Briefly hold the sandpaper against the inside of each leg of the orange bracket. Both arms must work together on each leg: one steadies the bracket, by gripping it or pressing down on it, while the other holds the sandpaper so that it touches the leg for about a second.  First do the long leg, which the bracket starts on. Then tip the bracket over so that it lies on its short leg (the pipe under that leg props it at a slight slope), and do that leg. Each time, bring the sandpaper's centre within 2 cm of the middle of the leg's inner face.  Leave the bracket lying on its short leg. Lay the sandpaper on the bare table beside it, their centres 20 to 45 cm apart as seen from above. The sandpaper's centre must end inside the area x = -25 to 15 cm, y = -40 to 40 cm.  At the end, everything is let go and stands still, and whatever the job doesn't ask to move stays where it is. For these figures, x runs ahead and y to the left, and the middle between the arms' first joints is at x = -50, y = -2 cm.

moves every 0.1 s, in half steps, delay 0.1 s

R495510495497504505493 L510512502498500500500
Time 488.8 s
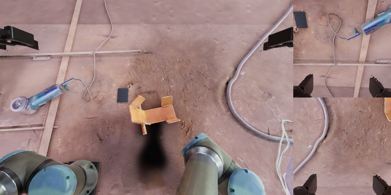C565 R592578329501588547400500503087 L408578334498588547400499499088

R489522492494506509493 L520526504496500499500
R478552479485516521486 L543562509488500499500
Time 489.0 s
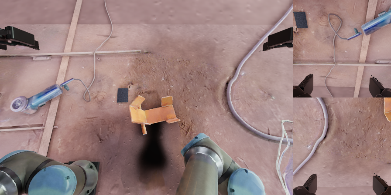C565 R592579329500589546400498504084 L409579334498588547400499499088

R467572471477522530493 L561588513484500501500
R454602458468534544486 L578612516480500500500
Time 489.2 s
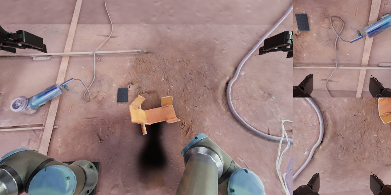C565 R590584327497591542401492509077 L413585335499590544400499499088

R447614452465536550493 L585618516480500500500
R441626449462540555486 L587622516478500499500
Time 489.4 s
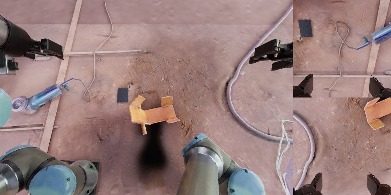C565 R585593323488593533404480521069 L420595336499593538400499499088

R441624449462540555493 L588622516478500499500
R441626449460542555486 L587622516478500499500
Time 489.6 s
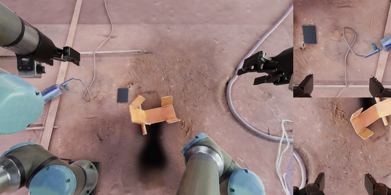C565 R580604318475594524413467536062 L428606338499595531400499499088

R441624449462542555493 L588622516478500499500
R441624449462542555486 L587622516478500499495
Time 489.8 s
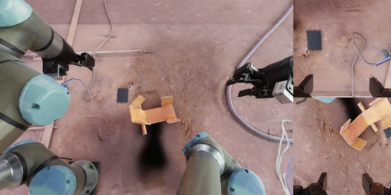C565 R574616313461591517425458551055 L436617339499597525400499499088

R441622451462540555493 L588622516478498499495
R440624453462538553486 L585624516478498499495
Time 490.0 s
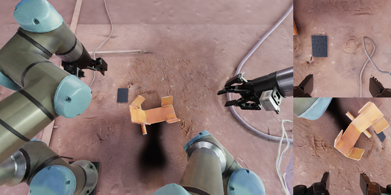C565 R569627309448584512440453565048 L444628341499598518400499499085

R438624456463538551493 L585624516478500499500
R430622465469534542494 L575630514480500500500
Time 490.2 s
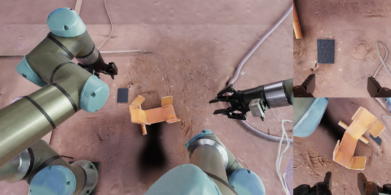C565 R563638304435576510457453577041 L452639342499599511400500498083

R426620474474528535500 L567632510484500499500
R429602487485516523500 L545624507488500499500
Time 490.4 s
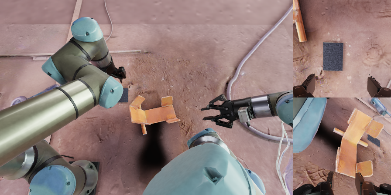C565 R557649301427568510471457586037 L459651344500600505400500498083

R438584495491510514500 L530612504492500500500
R455552501497504505500 L512578501
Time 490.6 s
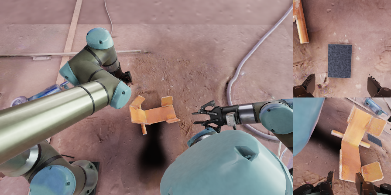C565 R551659300423562510479459589038 L463662345500600501400500498083

R469536502 L506552499
R487514501 L502522498
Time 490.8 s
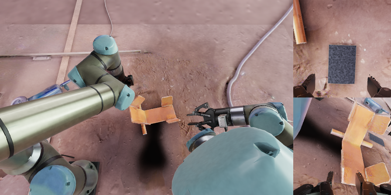C565 R547663300422561511481460589038 L464669345500600500400500498083

R494506501 L502510500
hold
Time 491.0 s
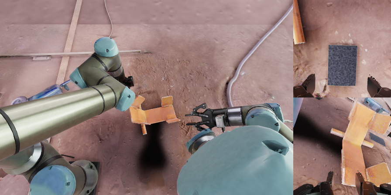C565 R546665300422561511481460590038 L464671345500600500400500498083

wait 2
R489508502499498504500 L498516500
R477516503498496508500 L498530500
